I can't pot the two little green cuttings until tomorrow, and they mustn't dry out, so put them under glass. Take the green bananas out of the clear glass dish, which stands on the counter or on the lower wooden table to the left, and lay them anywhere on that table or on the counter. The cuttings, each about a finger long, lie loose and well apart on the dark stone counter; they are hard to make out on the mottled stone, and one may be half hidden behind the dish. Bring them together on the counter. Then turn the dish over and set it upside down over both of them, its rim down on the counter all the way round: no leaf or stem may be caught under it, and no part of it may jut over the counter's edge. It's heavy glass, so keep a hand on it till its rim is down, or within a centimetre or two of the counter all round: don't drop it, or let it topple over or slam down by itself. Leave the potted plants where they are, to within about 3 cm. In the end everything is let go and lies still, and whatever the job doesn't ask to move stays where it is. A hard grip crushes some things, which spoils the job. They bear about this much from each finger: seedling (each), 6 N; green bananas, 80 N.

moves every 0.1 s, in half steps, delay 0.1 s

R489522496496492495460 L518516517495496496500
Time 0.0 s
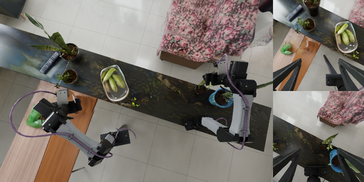C581 R612706309489590542598503518090 L409705267492589545598500519090

R480542490490484490460 L536532535491492494500
R471560484486476485468 L550546550488486491500
R477540490493480488488 L532530536491484494500
R481538492495478486494 L524526535492478496500
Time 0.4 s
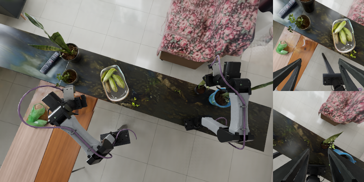C581 R609714307489593536597502525042 L417711272496592539598497518090

R481540492494478485500 L524530539492476496500
R472554486491472484500 L539544551488476494500
R479540488493478488500 L527536540491480494500
R480542490493478488500 L524536539491478494500
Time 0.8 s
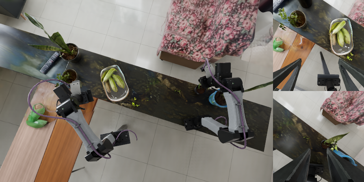C581 R605721305490595529594498535039 L424716279496594533597496524090

R480544493492476486500 L526538541489476496500
R473558488486470485500 L540546550486476495500
R480546490489478488500 L532538539489480496500
R481548492489478488500 L528536537490478497500
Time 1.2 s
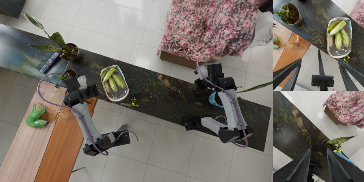C581 R601729304492597523589496546039 L430722286497596527595495530090

R479550488489476488500 L529536538490476497500
R472562486485470486500 L539544548486476495500
R480548487487476490500 L531534542490480497500
R482548489488476491500 L528528544493478498500
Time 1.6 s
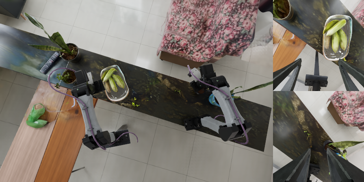C581 R597737302495599516583495556039 L437730291499598518593494537090

R480548487488474491500 L530522547494478499500
R471562482483468490500 L538528557492476499500
R478548484486474491500 L532524543492482499500
R478552484487476492500 L532528539489480498500
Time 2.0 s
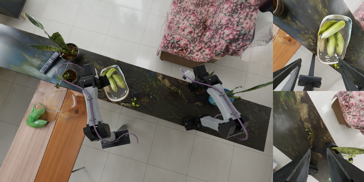C581 R593746300497600508574497567039 L445737300500599512590495544090

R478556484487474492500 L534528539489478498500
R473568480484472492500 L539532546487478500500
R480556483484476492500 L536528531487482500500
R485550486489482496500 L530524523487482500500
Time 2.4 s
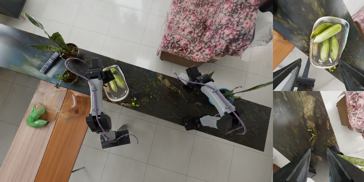C581 R589754299498600503567499574039 L450741307500600509587495550090

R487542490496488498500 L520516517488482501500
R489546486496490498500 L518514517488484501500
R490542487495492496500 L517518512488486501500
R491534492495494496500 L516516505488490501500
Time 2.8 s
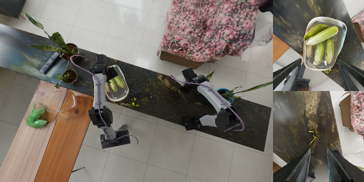C581 R587762298499600501563500578039 L455745312501600505583497556090

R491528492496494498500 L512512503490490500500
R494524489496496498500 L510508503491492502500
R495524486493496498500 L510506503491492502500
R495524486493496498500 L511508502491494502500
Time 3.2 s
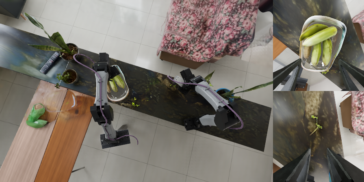C581 R586765298499600502562499578039 L456747313501600503582497558090

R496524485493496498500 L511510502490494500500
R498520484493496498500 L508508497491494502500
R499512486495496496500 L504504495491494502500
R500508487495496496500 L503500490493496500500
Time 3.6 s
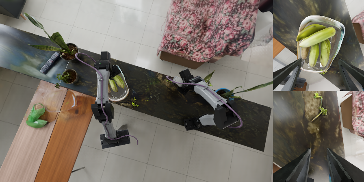C581 R586767298499600502561499579039 L458748315501600501580498559090

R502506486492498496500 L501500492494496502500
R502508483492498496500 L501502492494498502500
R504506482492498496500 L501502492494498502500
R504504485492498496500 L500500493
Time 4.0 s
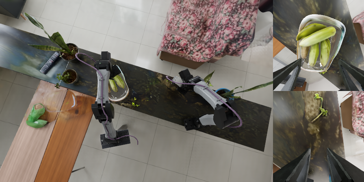C581 R585768298499600501561500579039 L458748314501600500580499560090

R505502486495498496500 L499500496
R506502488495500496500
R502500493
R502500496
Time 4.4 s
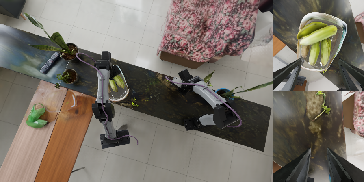C581 R586768297500600499561501580039 L458748314501600498580500560090

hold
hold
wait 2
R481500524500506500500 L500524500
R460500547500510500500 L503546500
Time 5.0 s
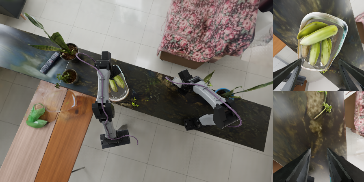C581 R586768296501600498561501579039 L458748314500600498580501560090

R453498558501512502500 L502554499
R446492568505516504500 L502558503
R448490567505520504500 L502560509507500500500
R453492560504518502500 L502556509
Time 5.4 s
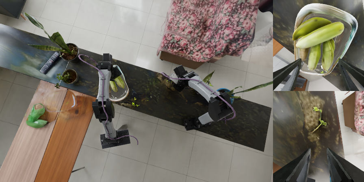C581 R578769306501600497565501576039 L458758312501600496580502560090

R452510556503518500500 L500548510
R457526552503518500500 L501538514507500500500
R469532538501514502500 L500536510
R482532526504508502500 L501536504
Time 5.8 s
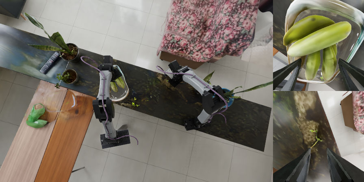C581 R572773312502600496570501571039 L458763313500600497580501560090

R489522518505506504500 L501528502502500499460
R489518518508504504500 L501520502502500499460
R491522514505502504500 L498514497500500500460
R493524510 L498514494500500500460
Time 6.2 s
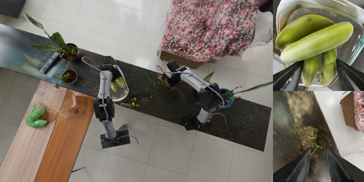C581 R571777314501600497572501570039 L459765314501600498580500560078

R494522509 L498514494498500501460
R496520508 L498514494
R496514508 L498494494
R496510508 L498478494
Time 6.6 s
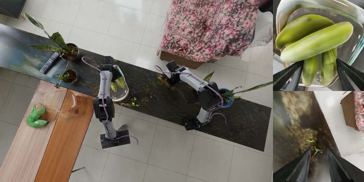C581 R571779314501600497572501570039 L459765314501600498580500560078

R496506508 L498474494
R496506508 L498462497
R496504505 L499454498
R498504504 L498448497
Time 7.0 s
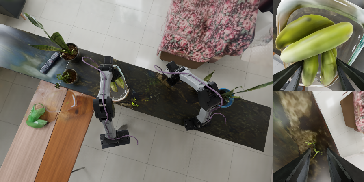C581 R571780315501600498572501570039 L459765313501600498580501560078

L497442500
L497438502
L498438507507500500490
L498438507507500500490
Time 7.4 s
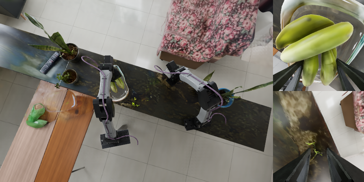C581 R571780315501600498572501570039 L459763312501600495580502560078

L498438507507500500490
L500440507507500500490
L500446507507500500490
L499452506507500500490
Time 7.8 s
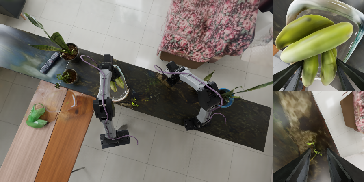C581 R571780315501600498572501569039 L459760313501600495580502560078

L499456506507500500490
L499456506507500500490
L500456507507500500490
L500460507507500500490
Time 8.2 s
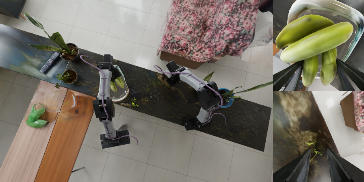C581 R571780315501600498572501569039 L459759313501600495580503560078

L501468504507500500490
L500478500
L502480499
L501482502
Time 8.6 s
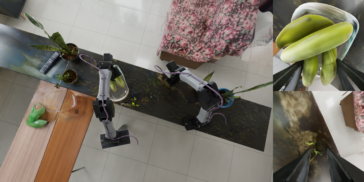C581 R571780315501600498572501569039 L459757313501600496580502560078

L501482502
L501488502
L501496502
hold
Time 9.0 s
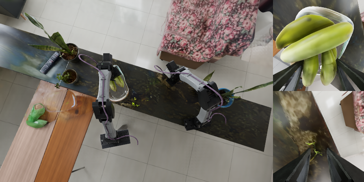C581 R571780315501600498572501569039 L459754313501600498580501560078

L500506500
L500506500
L500506500
L502506499
L502506499
L500506500
L500506500
L500506500
L501506502
L501504502
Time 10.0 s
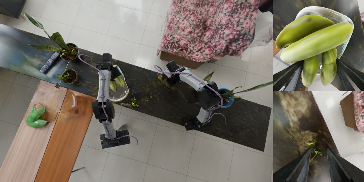C581 R571780315501600498572501569039 L459755313501600498580501560078

hold
hold
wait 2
R500502500500500500481 L491472502501502502490
R502502499500500500481 L484444505504506502490
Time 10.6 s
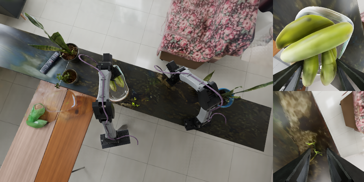C581 R571780315501600498572500569035 L459755313501600498580501560078

R499498496498500501490 L479418506506508501490
R499492496 L451428512508520504490
R499492496 L426454508506530505490
R501492494 L421482502502532506490
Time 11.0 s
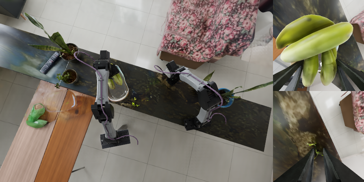C581 R570780315501600499572500569021 L455745316500600504583498556078

R501492494 L414494505500536507490
R501492494 L415496517504542509490
R501492494 L425500524506542511490
R501492494 L419510526506544511490
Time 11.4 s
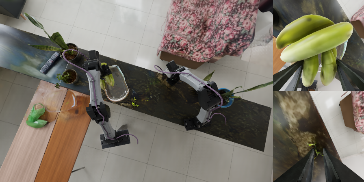C581 R570780315501600499572500569021 L443742316499600506590498544078

R501492494 L413514528507544512490
R501492494 L417512530507540512490
R502492496 L412510533510542513490
R501494494 L409506539511544514490
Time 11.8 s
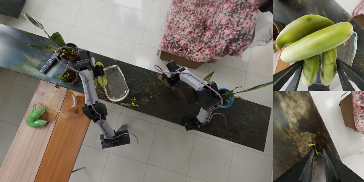C581 R570780315501600499572500569021 L431743317498600508596500527078

R501494494 L416506535510542513490
R502488496 L421528532503538510490
R500482497 L429550526498538507490
R500478497 L437564523492536503490
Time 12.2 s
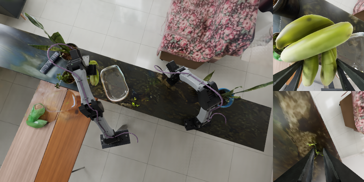C581 R571780315501600498572500569021 L418743321495599513599504511078

R498466501 L456580515488526501490
R498458507 L474580509489518498490
R495452514507500502500 L491574502488510497490
R492450519510500503500 L494564505490508497490
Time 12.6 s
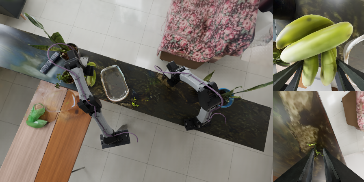C581 R572779312502600494572502569021 L412754322497600507600503500078

R490456520510500503500 L495558506493506498490
R492466519510500503500 L494552509
R493472518508500504500 L493542510
R492474519508500504500 L493538510
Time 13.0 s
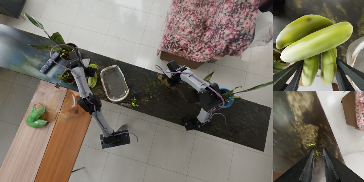C581 R572776312502600495572502569021 L412761322499600502600501498078

R492474519510500503500 L494532509
R490474520510500503500 L492516513505502504490
R492478519510500503500 L491508514508502504490
R495486514506500501500 L491510514508502504490
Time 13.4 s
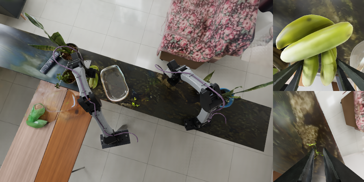C581 R571773314501600497572502569021 L413767321500600500600500498078

R499496506 L491514514508502504490
L491514514507502502490
R503504500 L491514514505502504490
R502504499 L491514514505502504514
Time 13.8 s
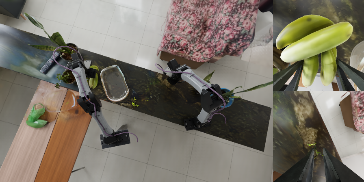C581 R570772315500600498572501569021 L413767321499600501600501498078

L491512514505502504513
L491512514505502504512
L495514506
L497514502
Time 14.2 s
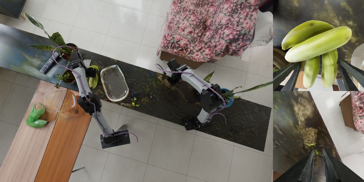C581 R570772315500600498572501569021 L412767323498600504600502497089

L498512501
L499512498
L500512500
L500510500
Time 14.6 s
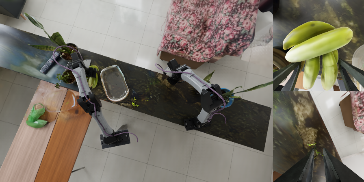C581 R570772315500600498572501569021 L412767323497600504600503497089

L502506499
L502506499
L502506499
L502506499
L502506499
L502506499
L502506499
L502506499
L502506499
L502506499
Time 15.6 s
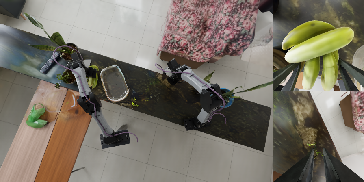C581 R570772315501600498572501569021 L411767323497600504600503497089

L500504500
R496500485500492500500 L502474499503500500500
R494502469500484500500 L502444499507500502500
R492504456500476500500 L502416499511500504500
R492502446501470502500 L522400489514500505500
R490492450506468505500 L542388476514500505500
R488486461508470507500 L550390467514498505500
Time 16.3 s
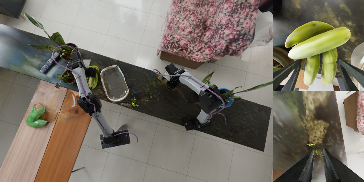C581 R569775306503600494563502577021 L413762320497600505600503496089

R488486464508470507500 L564418469511498504500
R488490464508470507500 L571454464508496501500
R490494460506468505500 L575478456503494500500
R489494458506468505500 L573480457504492502465
